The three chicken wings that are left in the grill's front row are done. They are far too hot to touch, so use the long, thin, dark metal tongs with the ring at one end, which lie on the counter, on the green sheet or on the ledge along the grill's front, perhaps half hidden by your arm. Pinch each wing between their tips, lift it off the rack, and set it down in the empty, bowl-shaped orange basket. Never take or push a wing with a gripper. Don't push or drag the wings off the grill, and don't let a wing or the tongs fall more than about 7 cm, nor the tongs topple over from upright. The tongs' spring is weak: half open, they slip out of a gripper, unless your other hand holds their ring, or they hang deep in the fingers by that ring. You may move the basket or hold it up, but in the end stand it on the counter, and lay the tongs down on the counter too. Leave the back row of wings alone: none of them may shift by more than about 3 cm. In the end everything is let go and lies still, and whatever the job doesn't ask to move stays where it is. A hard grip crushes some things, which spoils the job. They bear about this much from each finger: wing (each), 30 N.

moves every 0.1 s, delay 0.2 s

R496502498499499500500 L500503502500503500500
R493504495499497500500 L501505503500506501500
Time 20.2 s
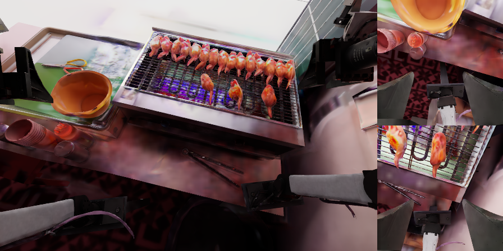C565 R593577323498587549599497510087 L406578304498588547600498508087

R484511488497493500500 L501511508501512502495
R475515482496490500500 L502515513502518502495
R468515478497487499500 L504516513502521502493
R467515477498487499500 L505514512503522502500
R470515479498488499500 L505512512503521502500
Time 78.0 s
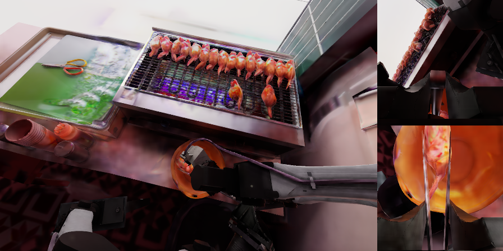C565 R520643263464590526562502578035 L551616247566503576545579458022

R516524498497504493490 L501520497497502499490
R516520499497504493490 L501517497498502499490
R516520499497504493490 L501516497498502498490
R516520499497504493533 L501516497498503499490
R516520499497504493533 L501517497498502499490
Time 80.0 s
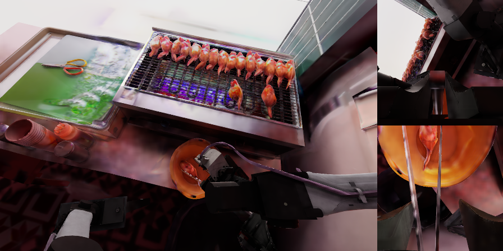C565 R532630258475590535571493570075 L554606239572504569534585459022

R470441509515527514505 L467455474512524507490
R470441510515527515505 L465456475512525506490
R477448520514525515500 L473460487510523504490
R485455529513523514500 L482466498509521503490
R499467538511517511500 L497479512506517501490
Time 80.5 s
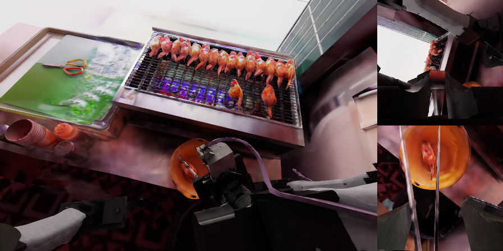C565 R524609259482582554589490545079 L540589230589504546516591462022

R506476544509513509500 L508489522505513501490
R514481545507509507500 L514496526504511502490
R512484531506503505500 L511497514503510501490
R516488530505501502500 L511495514502510500490
R517491533505501500500 L512493519502510500490
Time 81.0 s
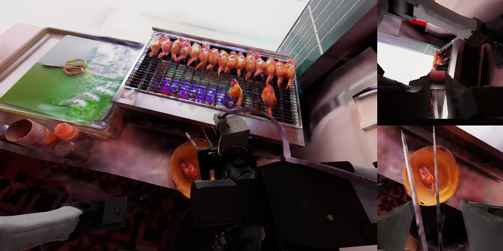C565 R525601272488576564597496522079 L539583238595504532508593465022

R523492540505502499500 L513492527502509499490
R517491528504500499500 L510492518502507499490
R518492527504499498500 L511491515502508499490
R518493530503500499500 L514491519502509499490
R523493536503501498500 L516491527502509499490
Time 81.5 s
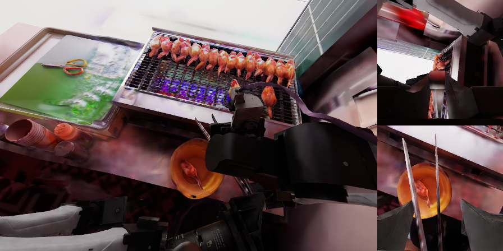C565 R531599285491574567599498515079 L543584248597505525504594466022

R518492525503499498500 L515490519502507499490
R519493525503498497500 L516488518501507498490
R520493530503499498500 L517486522501507497490
R524492536503501498500 L519485530501508497490
R519493525502499497500 L516485520501507497490
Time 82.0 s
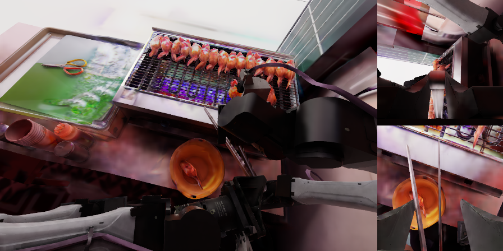C565 R537598298495573568600498509079 L547585258598506518500594466022

R519493525503499497500 L516485518501507497490
R520492529503500498500 L517485522501507497490
R523491535503501498500 L518484531502507497490
R517493524503499498500 L514484522502506497490
R514493523503498497500 L513486519502506498490
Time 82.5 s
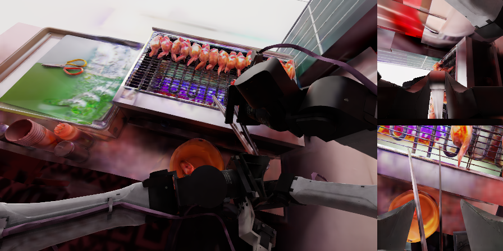C565 R544598312499572569600499503079 L552585269599506511498594466022

R513494523502499497500 L513487520502505498490
R514494524502500498500 L513486522502505498490
R511494522 L511485519502504497490
R508491519503499499500 L510483516502504497490
R506490515503499499500 L508482513502503497490
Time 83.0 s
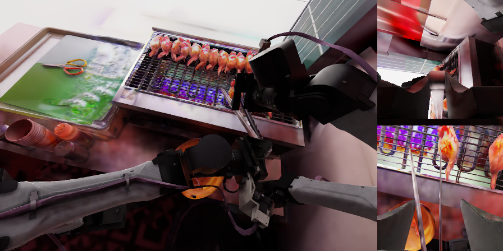C565 R551598321502572569600498499079 L555585278600507505495594466022

R505489514503499499500 L507482512502502496490
R503487513504499499500 L507481511503501496490
R503486514505499500500 L507481512503501496490
R503485514505499500500 L507480513503501496490
R503485514505499500500 L506481512503501496490
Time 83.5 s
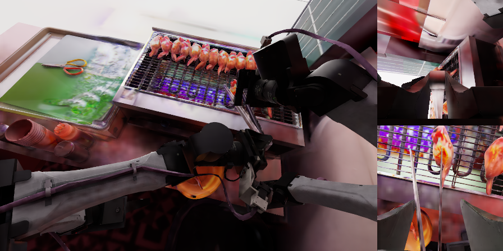C565 R554599325504573568600496498079 L557586281600507502494594465022

R501485513504499500500 L506483511503501496490
R500485511504499500500 L505483509503500497490
R499485509505499501500 L504483507503500497490
R499485507505499501500 L504483505503500497490
R499485506505499501500 L504483505503500497490
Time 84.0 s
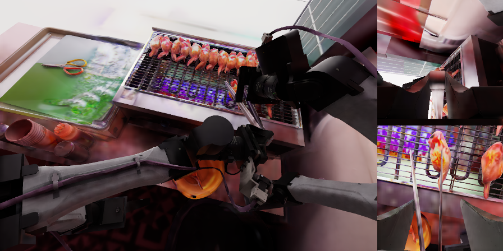C565 R555599328505573568600496497079 L558585284600507501494594466022

R498485506505499501500 L504483505503500496490
R498485506504499501500 L504483505502500496490
R499486505504499501500 L503487504502500497490
R499490504503499500500 L502492502
R500496501 L501497501
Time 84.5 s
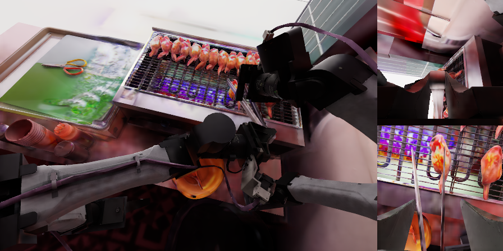C565 R555597329504571570600497497079 L559582285600505501496594467022

R500497500
hold
hold
hold
hold
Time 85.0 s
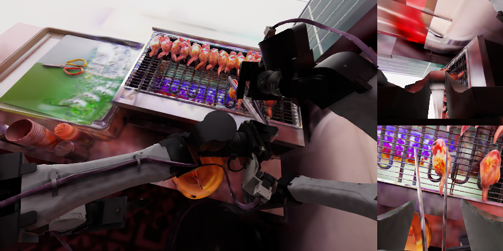C565 R554595330504570571600497498079 L559581285600504501496595468022

hold
R502503495499499500500 L503501497499499500490
R503506490498498500500 L505503493
R505514477496496500493 L511507485496498499490
R508525466493493500493 L517511478494497499490
R506526470492494500495 L514512480494497500490
R504530473490493499494 L513514485493496500490
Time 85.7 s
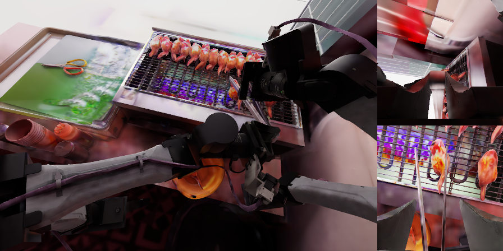C565 R556595327503569572600497499075 L561582284600503501498595468022

R503534473488492499495 L512512491493494499490
R502539483488493499500 L509514504493494499490
R500537496489494499500 L506517513492496500490
R498536511490496499500 L501517524493497500490
R498538518490496499500 L498516531493498500490
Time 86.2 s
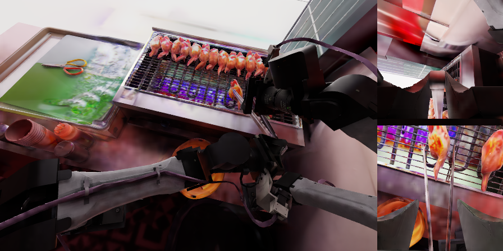C565 R558601320498573568600497505068 L566587279600502503500593462022

R498541516489496499500 L497517529494499500490
R499541511490496499500 L499519521495500500490
R499537503491497499500 L501518508496502500490
R499534496492497499500 L501518503496502501490
R500527493493498499500 L500513500497501501490
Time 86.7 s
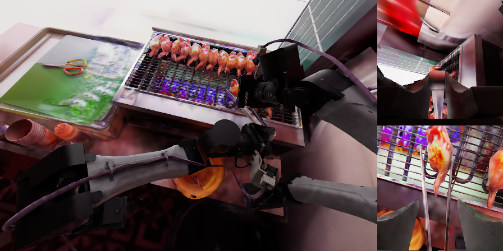C565 R557610330498576565600498506068 L566593290600501507502591458022

R501522492493498499500 L499510499497501501490
R501520492494498500500 L499509498497503501490
R500520492494498500500 L498509498497505500490
R501519492494499500460 L498509498497504500490
R501518492494499499460 L498510497497503501490
